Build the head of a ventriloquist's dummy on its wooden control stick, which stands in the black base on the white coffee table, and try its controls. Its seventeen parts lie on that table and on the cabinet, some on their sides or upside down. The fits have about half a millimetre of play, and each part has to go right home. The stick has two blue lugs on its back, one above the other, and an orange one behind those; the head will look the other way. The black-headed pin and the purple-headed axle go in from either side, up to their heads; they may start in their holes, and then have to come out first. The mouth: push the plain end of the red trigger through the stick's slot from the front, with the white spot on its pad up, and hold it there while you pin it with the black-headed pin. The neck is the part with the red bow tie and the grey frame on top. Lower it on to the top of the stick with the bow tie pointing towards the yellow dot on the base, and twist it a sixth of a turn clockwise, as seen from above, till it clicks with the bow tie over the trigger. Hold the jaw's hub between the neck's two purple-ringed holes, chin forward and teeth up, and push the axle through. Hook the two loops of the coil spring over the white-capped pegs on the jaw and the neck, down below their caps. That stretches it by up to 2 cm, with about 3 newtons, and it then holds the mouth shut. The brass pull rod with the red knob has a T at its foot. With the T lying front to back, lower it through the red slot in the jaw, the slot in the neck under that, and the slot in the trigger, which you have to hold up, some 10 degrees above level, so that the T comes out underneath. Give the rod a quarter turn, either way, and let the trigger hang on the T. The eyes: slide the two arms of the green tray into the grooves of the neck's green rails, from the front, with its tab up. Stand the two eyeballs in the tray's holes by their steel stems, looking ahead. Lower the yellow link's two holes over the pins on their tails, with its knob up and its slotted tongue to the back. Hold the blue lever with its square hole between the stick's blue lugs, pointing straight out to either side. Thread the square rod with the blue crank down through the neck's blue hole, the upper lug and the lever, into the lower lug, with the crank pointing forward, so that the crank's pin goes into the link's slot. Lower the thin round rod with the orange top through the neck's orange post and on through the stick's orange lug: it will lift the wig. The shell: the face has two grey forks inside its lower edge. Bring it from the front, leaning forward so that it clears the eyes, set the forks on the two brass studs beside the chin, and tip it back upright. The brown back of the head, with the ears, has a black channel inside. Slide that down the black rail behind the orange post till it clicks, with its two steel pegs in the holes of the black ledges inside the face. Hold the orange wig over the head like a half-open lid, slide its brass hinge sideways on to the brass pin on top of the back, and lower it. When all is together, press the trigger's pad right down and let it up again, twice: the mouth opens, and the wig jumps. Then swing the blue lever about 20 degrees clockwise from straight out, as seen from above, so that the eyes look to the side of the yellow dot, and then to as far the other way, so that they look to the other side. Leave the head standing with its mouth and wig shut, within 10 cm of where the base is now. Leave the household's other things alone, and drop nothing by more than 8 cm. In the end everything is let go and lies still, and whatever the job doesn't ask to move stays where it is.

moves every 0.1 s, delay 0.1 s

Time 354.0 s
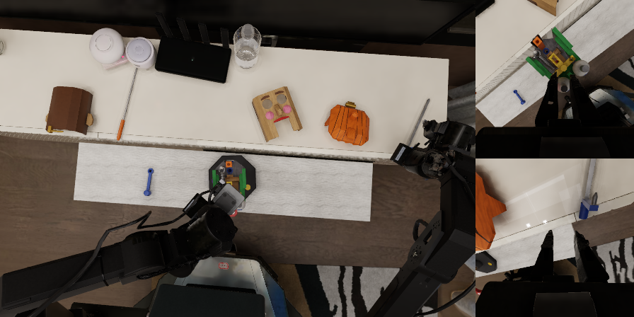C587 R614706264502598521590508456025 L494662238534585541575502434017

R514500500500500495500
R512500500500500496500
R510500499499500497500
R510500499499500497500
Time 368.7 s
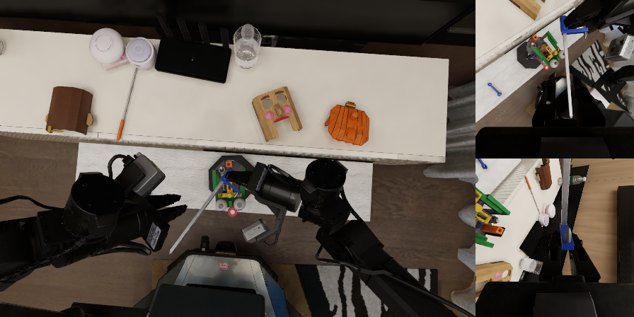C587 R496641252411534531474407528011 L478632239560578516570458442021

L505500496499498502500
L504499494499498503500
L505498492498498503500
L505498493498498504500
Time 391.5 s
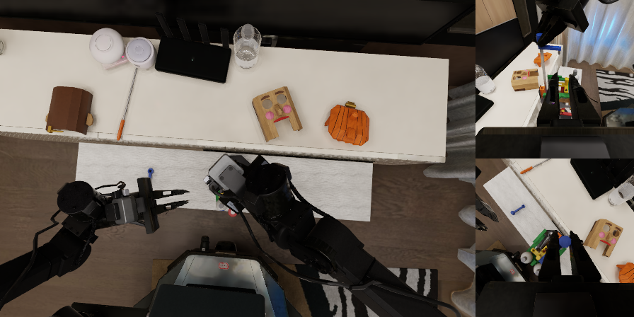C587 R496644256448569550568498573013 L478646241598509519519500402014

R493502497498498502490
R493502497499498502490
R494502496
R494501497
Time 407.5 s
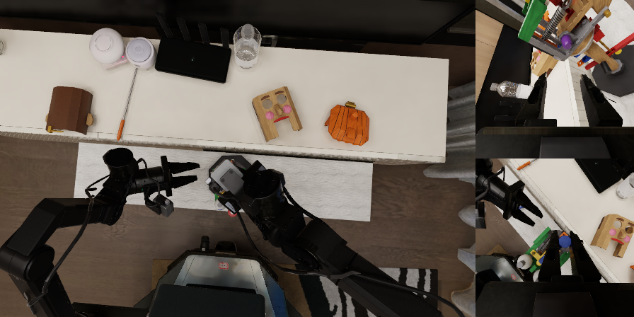C587 R495655254448568552571501570013 L476689254595527517488578439045

R499510500
R499509500
R500510500
R500510500
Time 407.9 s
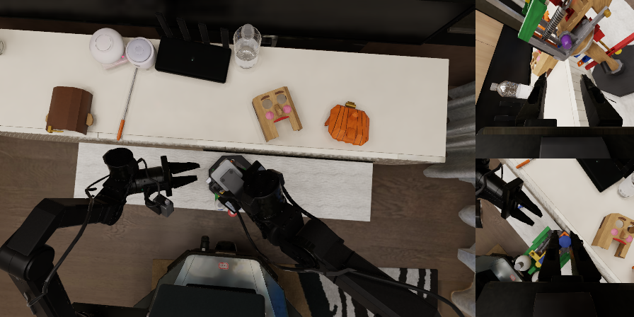C587 R495658254448568552571500570013 L476689254595527517488578439045

R500510500
R499507500
R499504500
R499503500
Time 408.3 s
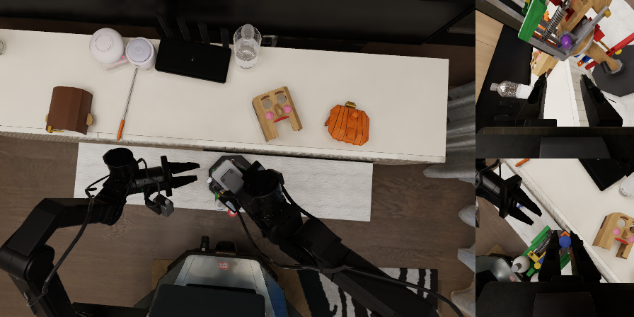C587 R495659254448568552571501570013 L476689254595527517488578439045

R500503500
R500503500
R500502500
R500502500
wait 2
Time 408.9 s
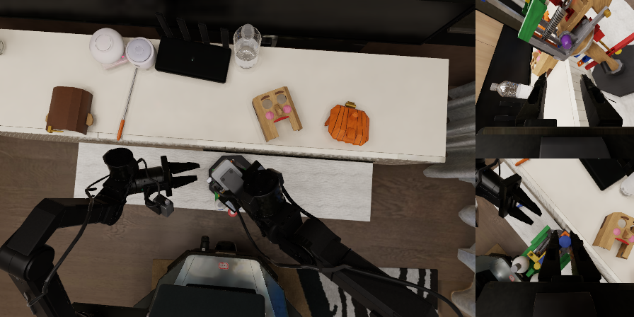C587 R494660254448568552571501570013 L476689254595527517488578439045

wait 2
L500504499496498501500
L500507499492496502500
L501513499488493503500
L501517499485491503500
L501518497484491503500
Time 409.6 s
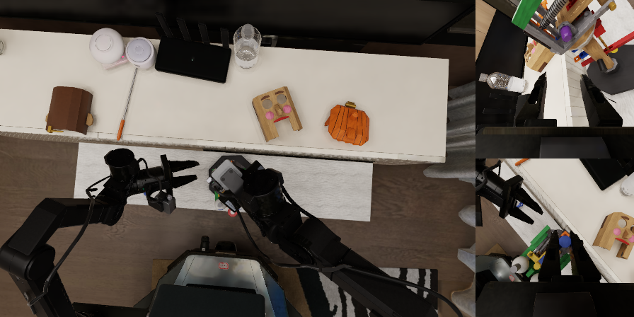C587 R494660254448568552571501571013 L475693255592533521491570429045

L500518497484490504500
L500518498484489504500
L500519496484490503500
L499519495484489503500
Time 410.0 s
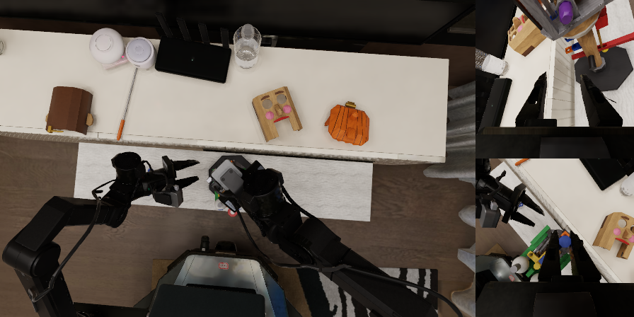C587 R494660254448568552571501571013 L474700255586543527501552415045

L498519495484488504500
L498518495485489504500
L497518495485488503500
L496518495486487503496
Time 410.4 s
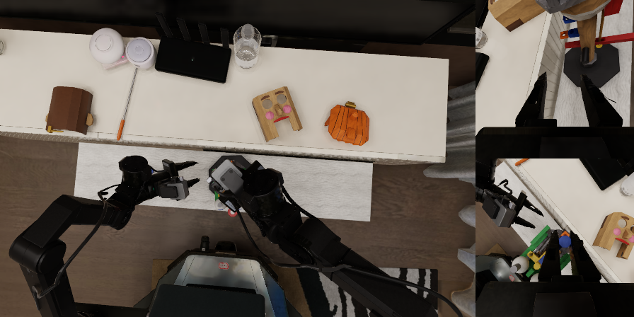C587 R494660254448568552571501571013 L473708254578555531516530406045

L496518494486487504500
L496518493486487504500
L496517493487487503500
L495517492488486503500
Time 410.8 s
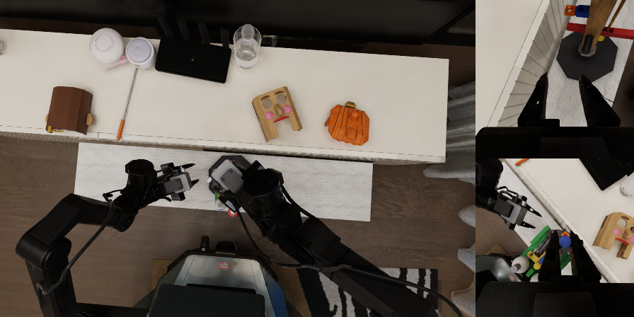C587 R494660254448568552571501571013 L470715253568565535534514407042

L494517492488486504500
L494516492488486504500
L494516492488485503500
L493516492489485503500
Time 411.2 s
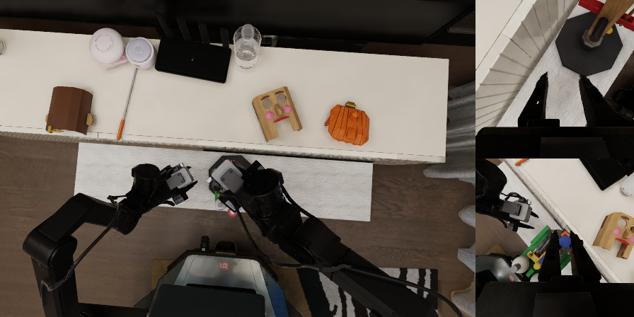C587 R494660254448568552571501571013 L467721251557574537554501416042

L492516490490485504500
L491515490491484504495
L491514490491484504495
L490514490491483504500
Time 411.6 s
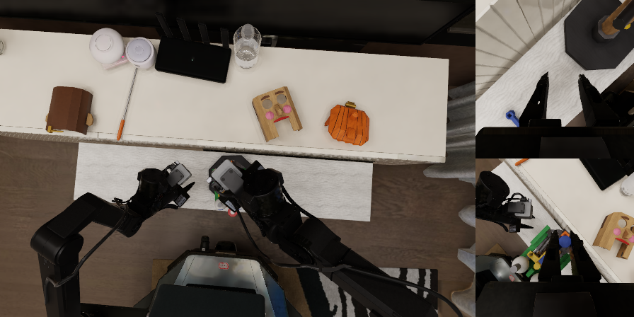C587 R494660254448568552571501571013 L463727248545581538570494429038

L490513490492483504500
L490512489493483504500
L489512488494483504500
L488511488495483505500
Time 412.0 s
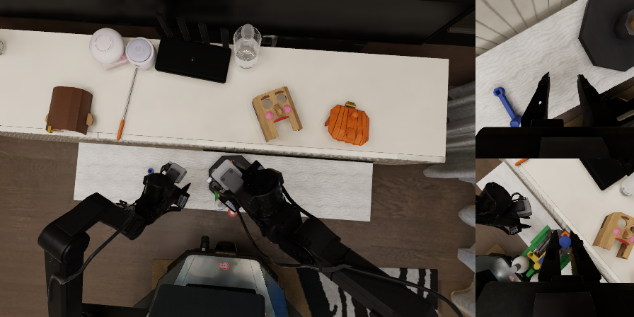C587 R494660254448568552571501571013 L458732245528587540588493453037

L488511488495482505500
L488509489496482504500
L488508489497483504500
L486507488498482505500
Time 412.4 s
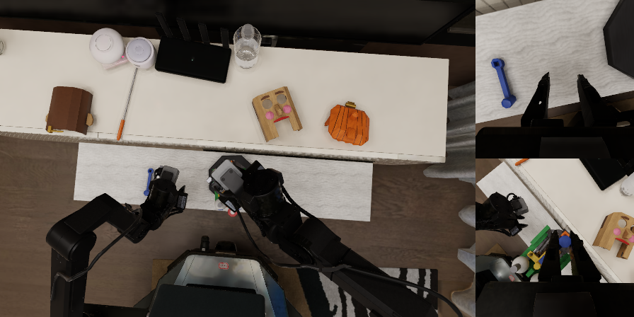C587 R494660254448568552571501571013 L453736243514590540597496476037

L486507488499482505500
L487506488500483505500
L486505488501482505500
L486503488502482505500
